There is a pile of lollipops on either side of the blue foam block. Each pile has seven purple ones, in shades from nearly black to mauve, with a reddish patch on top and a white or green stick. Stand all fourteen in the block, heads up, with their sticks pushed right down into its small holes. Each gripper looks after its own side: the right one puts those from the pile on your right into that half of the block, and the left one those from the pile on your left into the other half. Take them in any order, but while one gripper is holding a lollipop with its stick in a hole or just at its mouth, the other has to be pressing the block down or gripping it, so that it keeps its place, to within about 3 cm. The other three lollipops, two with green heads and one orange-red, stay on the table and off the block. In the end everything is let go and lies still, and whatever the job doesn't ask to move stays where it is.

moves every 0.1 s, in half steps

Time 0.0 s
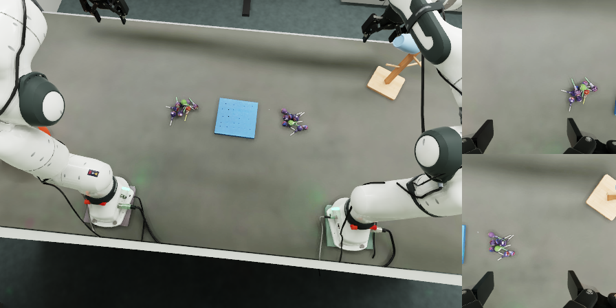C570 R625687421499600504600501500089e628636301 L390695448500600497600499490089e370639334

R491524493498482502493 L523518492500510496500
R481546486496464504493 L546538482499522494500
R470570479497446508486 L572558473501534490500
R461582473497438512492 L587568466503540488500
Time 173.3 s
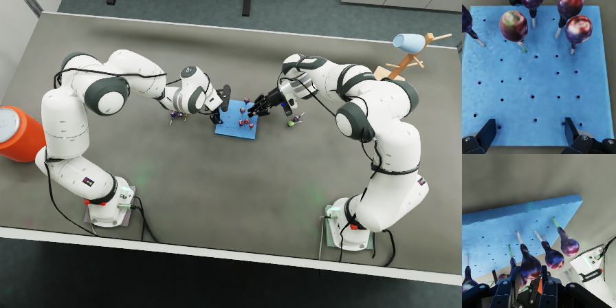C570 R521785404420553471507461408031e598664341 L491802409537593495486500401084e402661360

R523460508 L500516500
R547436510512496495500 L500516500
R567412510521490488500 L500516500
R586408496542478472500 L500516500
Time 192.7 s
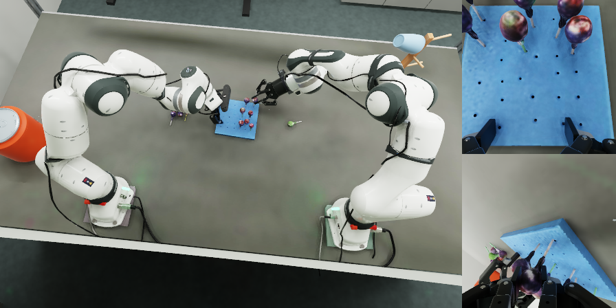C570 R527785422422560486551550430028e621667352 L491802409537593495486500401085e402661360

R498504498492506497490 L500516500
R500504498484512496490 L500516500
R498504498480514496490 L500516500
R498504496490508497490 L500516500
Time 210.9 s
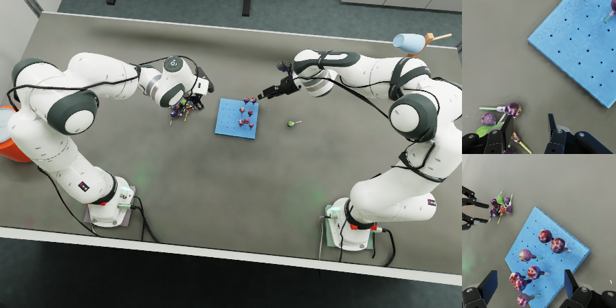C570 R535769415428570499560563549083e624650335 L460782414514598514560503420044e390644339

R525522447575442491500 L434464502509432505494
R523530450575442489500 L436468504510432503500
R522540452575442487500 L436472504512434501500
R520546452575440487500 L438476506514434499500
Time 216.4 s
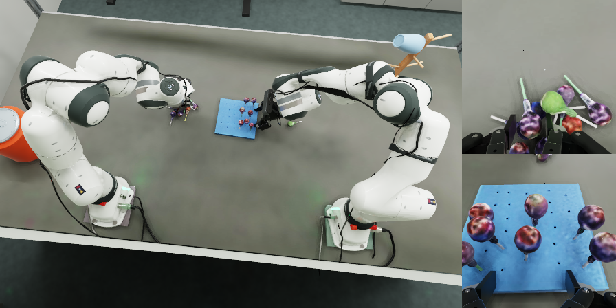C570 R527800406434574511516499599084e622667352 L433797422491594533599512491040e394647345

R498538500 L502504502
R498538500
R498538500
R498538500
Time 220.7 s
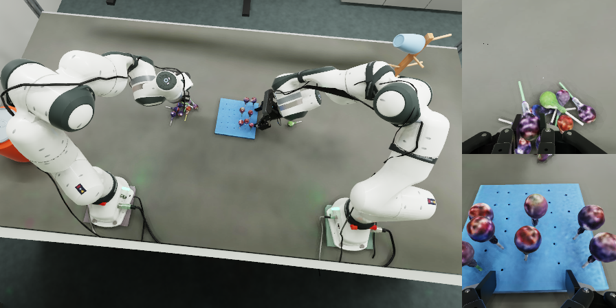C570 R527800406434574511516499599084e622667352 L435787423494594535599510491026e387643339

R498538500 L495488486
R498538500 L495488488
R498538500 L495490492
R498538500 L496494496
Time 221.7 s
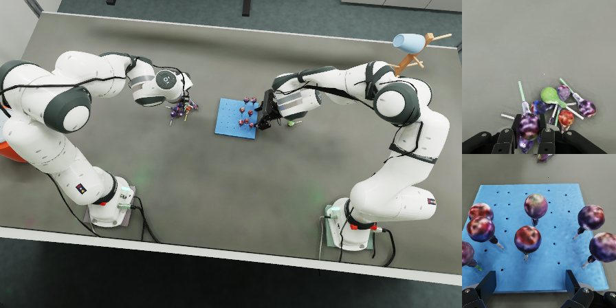C570 R527800406434574511516499599084e622667352 L434786421493594533599511490026e386642338

R498538500 L521490490489496493490
R498538500 L546480480479492486490
R498538500 L570472471470490479490
R498538500 L584464472466488475490
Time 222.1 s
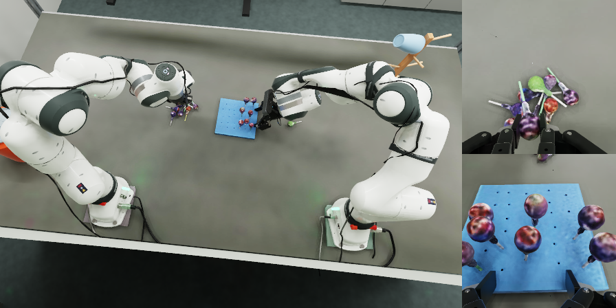C570 R527800406434574511516499599084e622667352 L440783416500598521600502494026e385641336

R498538500 L602456472459484470490
R498538500 L616452471451480468490
R498538500 L634456469443478465490
R498538500 L646462468437476466490
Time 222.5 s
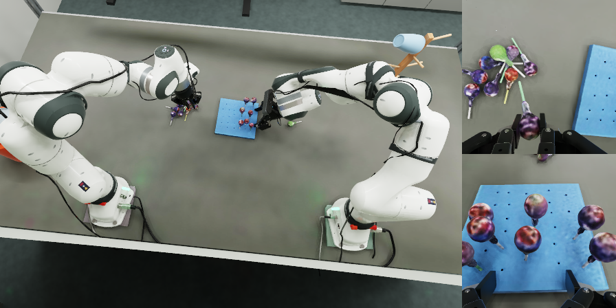C570 R527800406434574511516499599084e622667352 L457775406517598494598483506026e385641335

R498538500 L652482472433476466490
R498538500 L655506478429476470490
R498538500 L649528484429476474490
R498538500 L646540488430478478490
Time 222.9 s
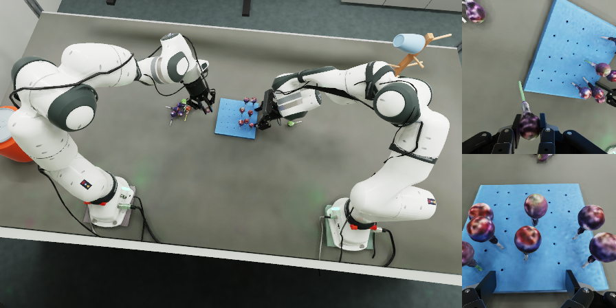C570 R527800406434574511516499599084e622667352 L477768396536586463593472525026e390646343

R498538500 L632552492438482482490
R498538500 L618558493446484485490
R498538500 L588568496465490493490
R498538500 L564574498478492498490
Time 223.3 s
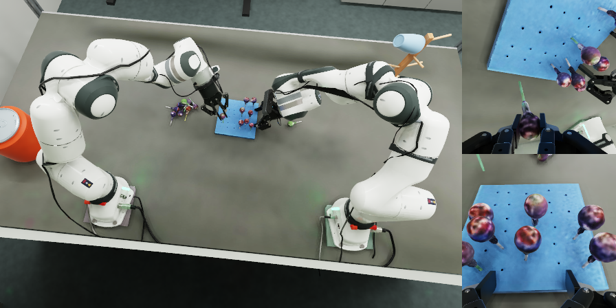C570 R527800406434574511516499599084e622667352 L493773390546570446588471537026e397654355

R498538500 L541570504488494503490
R498538500 L525562510494494505490
R498538500 L514550519498494504490
R498538500 L510542523500494504490
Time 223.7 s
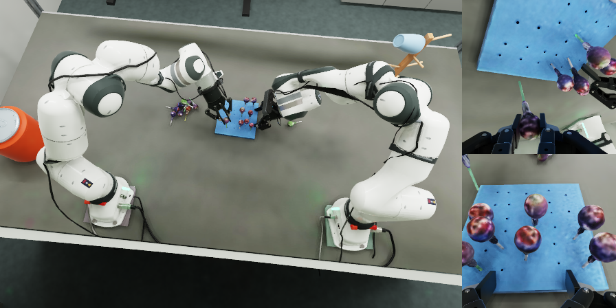C570 R527800406434574511516499599084e622667352 L496777388546568443588473538026e400658358

R498538500 L508538525500494504490
R498538500 L508538525500494504490
R498538500 L508538525500496504490
R498538500 L508538525502496504490
R498538500 L508538525501496506490
R498538500 L506540526501494506490
R498538500 L506540524501494506490
R498538500 L506540524501494506490
R498538500 L506540524501494506490
R498538500 L506540524501494506490
R498538500 L506540524501494506490
R498538500 L506538524501496506490
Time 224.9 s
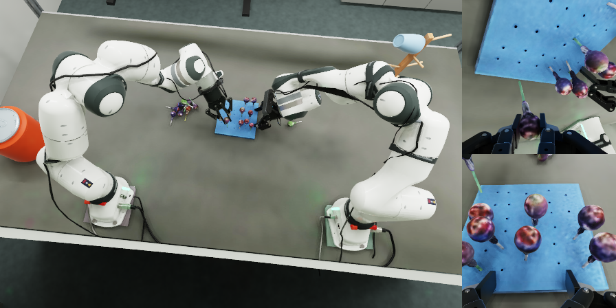C570 R527800406434574511516499599084e622667352 L497778389547568443588472539026e401659359

R498538500 L506530518500496504490
R498538500 L503518514
R498538500 L499508510
R498538500 L499502506
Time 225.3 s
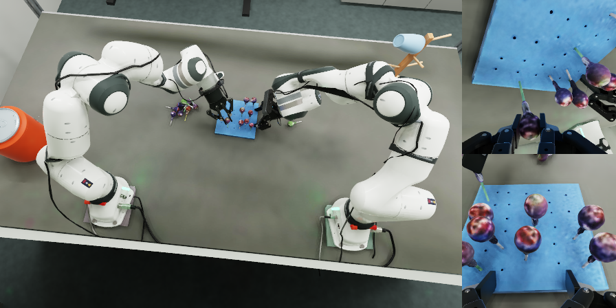C570 R527800406434574511516499599084e622667352 L498781391547568444588473540026e402661360

R498538500 L497500506
R498538500 L496500504
R498538500 L496500504
R498538500 L496500504
R498538500 L496500504
R498538500 L496500504
R498538500 L496500504
R498538500 L496500502
R498538500 L496500502
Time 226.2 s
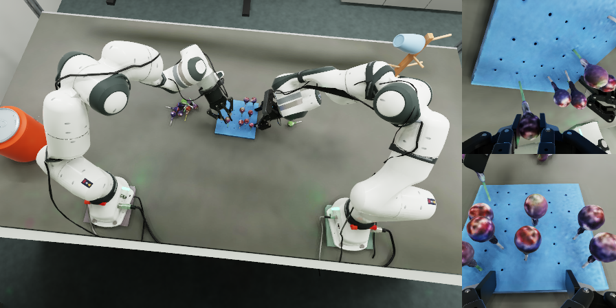C570 R527800406434574511516499599084e622667352 L498781391547568444587473540026e402661360

R498538500 L496500500
R498538500 L496500500
R498538500 L496500498
R498538500
R498538500
R498538500
R498538500
R498538500
R498538500
R498538500
R498538500
R498538500
R498538500
R498538500
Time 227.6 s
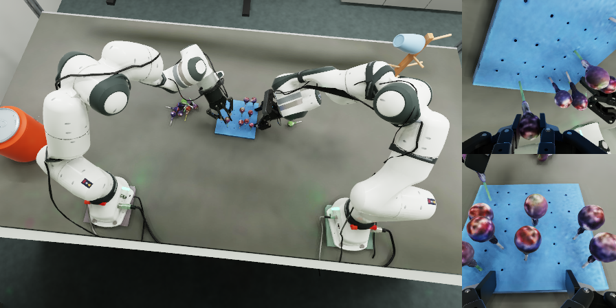C570 R527800406434574511516499599084e622667352 L497781391546569444588474540026e402661360

R498538500
R498538500
R498538500
R498538500
R498538500
R498538500
R498538500
R498538500
R498538500
R498538500
R498538500
R498538500
R498538500
R498538500
R498538500
R498538500
R498538500
R498538500
R498538500
R498538500
R498538500
R498538500
R498538500
R498538500
R498538500
R498538500 L500502502504500502490
R498538500 L500502504508500501490
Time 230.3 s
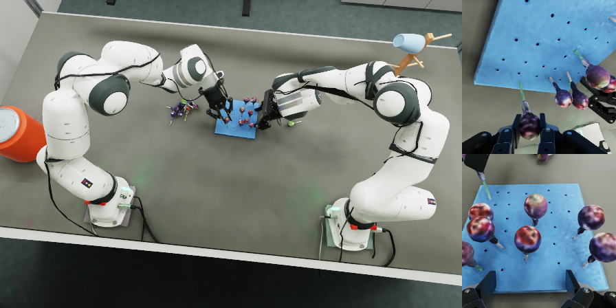C570 R527800406434574511516499599084e622667352 L497781391546569445588474540026e402661360

R498538500 L500502502508500501490
R498538500 L500502500
R498538500 L500504498
R498538500 L498506500
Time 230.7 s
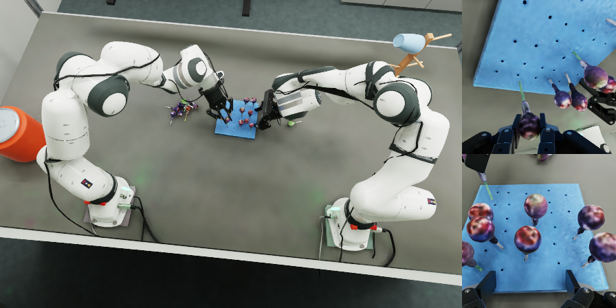C570 R527800406434574511516499599084e622667352 L497782391546571447588473540026e402660359

R498538500 L498508500
R498538500 L498508500
R498538500 L500510500
R498538500 L500510502
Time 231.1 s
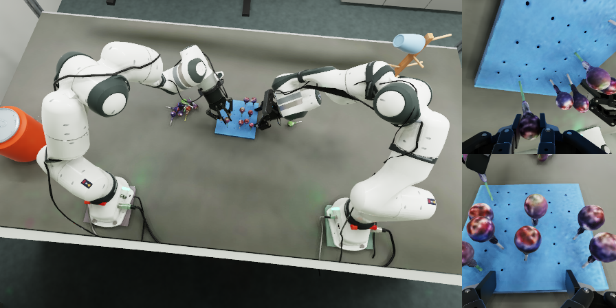C570 R527800406434574511516499599084e622667352 L497782391546571447588473540026e402660359

R498538500 L502510502
R498538500 L502512502
R498538500 L502512502
R498538500 L502514502
R498538500 L504514502
R498538500 L504516502
R498538500 L504516502
R498538500 L504518504
R498538500 L506518503
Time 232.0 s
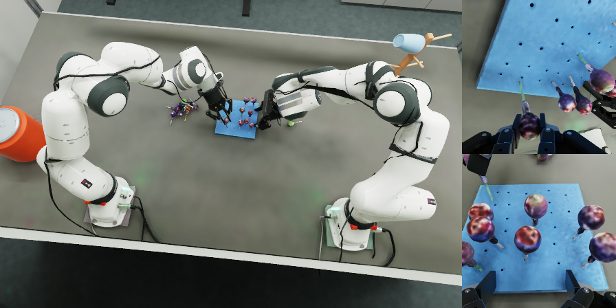C570 R527800406434574511516499599084e622667352 L496783391546572447588474540026e402660359

R498538500 L506520503
R498538500 L506520503
R498538500 L506520503
R498538500 L508518503
R498538500 L508518503
R498538500 L509516505
R498538500 L509512505
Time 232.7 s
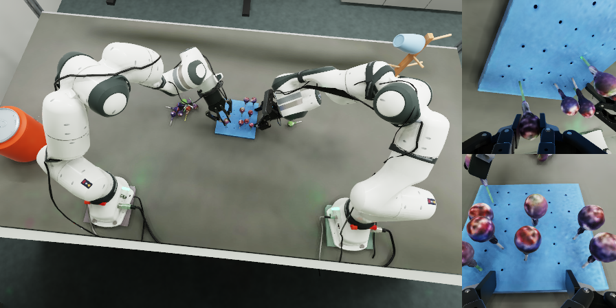C570 R527800406434574511516499599084e622667352 L496784391545572447588474540026e402660359

R498538500 L509510505
R498538500 L509510505
R498538500 L511510507503506494490
R498538500 L515510507505512489490
R498538500 L515510507509514487490
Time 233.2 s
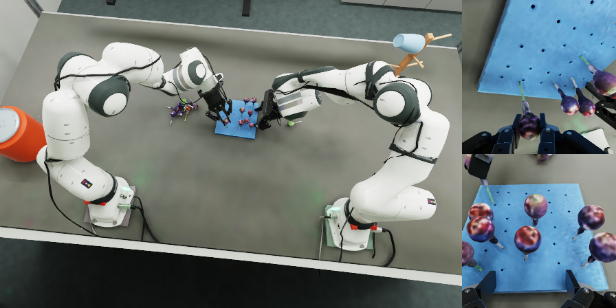C570 R527800406434574511516499599084e622667352 L496785391545572447588472538026e402660359

R498538500 L515510507509516487490
R498538500 L515510507509516487490
R498538500 L515510507509516487490
R498538500 L515510507503508494490
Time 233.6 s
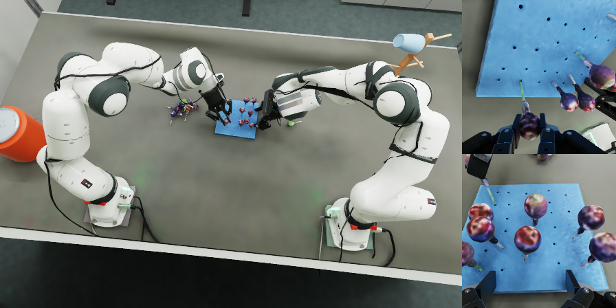C570 R527800406434574511516499599084e622667352 L496785391545572447589467531026e402660359

R498538500 L515510507498498500490
R498538500 L515510507492490505490
R498538500 L514510505491486509490
R498538500 L514510505494492503490
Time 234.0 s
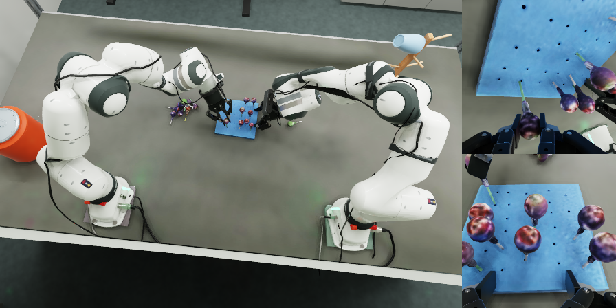C570 R527800406434574511516499599084e622667352 L496785391545572447589469534026e402660359

R498538500 L514510505500502496490
R498538500 L514510505505510491490
R498538500 L514510503509516487490
R498538500 L514510503503508492490
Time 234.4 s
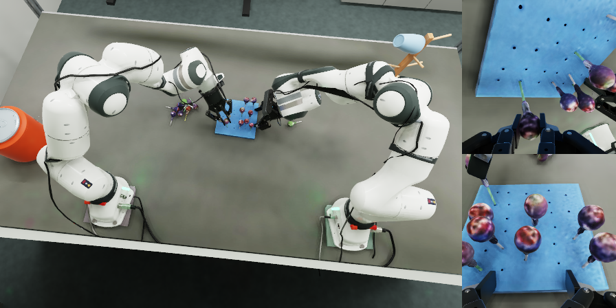C570 R527800406434574511516499599084e622667352 L496785391545572447589467531026e402660359

R498538500 L514510505498498498490
R498538500 L514508505492490505490
R498538500 L514508503489486509490
R498538500 L514510503491488507490
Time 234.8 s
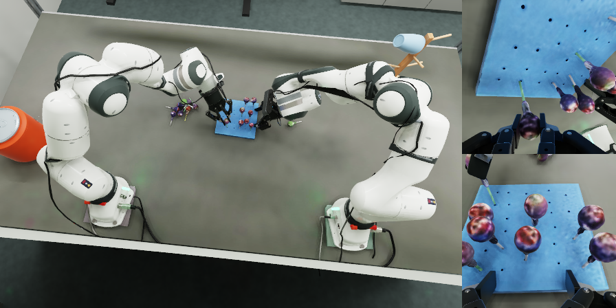C570 R527800406434574511516499599084e622667352 L496785391545572447589469535026e402660359

R498538500 L514510503492492505490
R498538500 L514510503494494503490
R498538500 L514510503
R498538500 L514510503
